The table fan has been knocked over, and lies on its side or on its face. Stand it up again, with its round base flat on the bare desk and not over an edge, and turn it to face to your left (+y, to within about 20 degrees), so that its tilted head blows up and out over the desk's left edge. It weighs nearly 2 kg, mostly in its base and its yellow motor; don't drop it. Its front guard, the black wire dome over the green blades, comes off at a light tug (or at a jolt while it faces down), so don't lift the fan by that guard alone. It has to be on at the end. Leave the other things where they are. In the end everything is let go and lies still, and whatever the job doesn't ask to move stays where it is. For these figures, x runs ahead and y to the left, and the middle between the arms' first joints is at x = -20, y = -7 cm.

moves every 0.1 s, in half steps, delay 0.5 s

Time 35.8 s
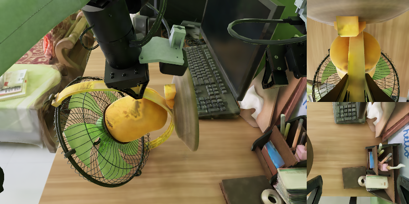C541 R564567340496589545600502504098 L489572341516595525504525403021

L450510527502534517490
L442512537502538517490
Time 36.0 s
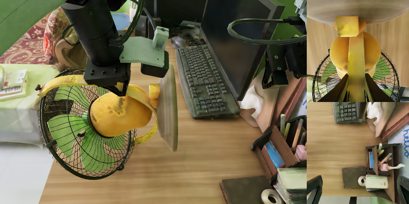C541 R564567340496589545600502504098 L481571344513595527497528404021

L453512532500530513490
L451516548501532516490
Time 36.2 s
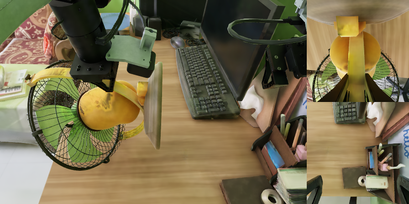C541 R564567340496589545600502504098 L476572346511595528489529405021

L453522562501536518490
L458526579501538518490
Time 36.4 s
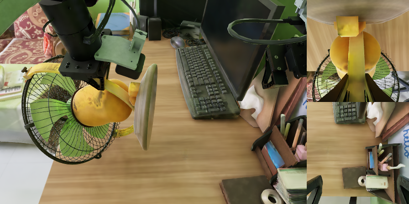C541 R564567340496589545600502504098 L473572347510595528483529406021

L464534588503536520490
L476538585504532521490
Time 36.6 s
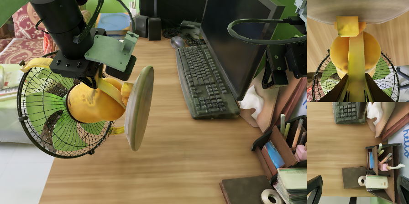C541 R564567340496589545600502504098 L467572349510595528473530408021

L485538579505528524490
L498532566508522523490
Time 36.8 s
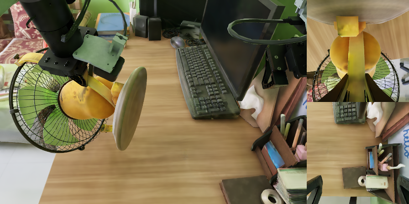C541 R564567340496589545600502504098 L464572350508595529468530410021

L505528559509516524490
L514524541512510527490
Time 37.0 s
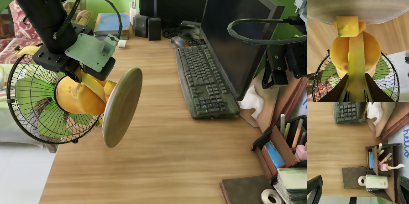C541 R564567340496589545600502504098 L459573356506596529458529414021

L525528526511506528490
L532536514510504530490
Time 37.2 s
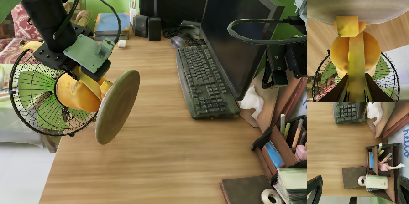C541 R564567340496589545600502504098 L458576360503596529450527417021

L533530502510500530490
L531528498512494531490
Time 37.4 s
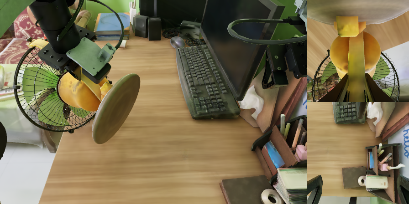C541 R564567340496589545600502504098 L458577363502595530445526420021

L531530498513492532490
L532534497513490532490
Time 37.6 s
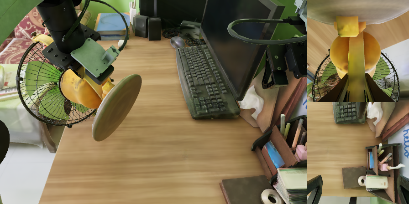C541 R564567340496589545600502504098 L461579365498594533441525423021

L531538498514490535490
L528540499514490535490
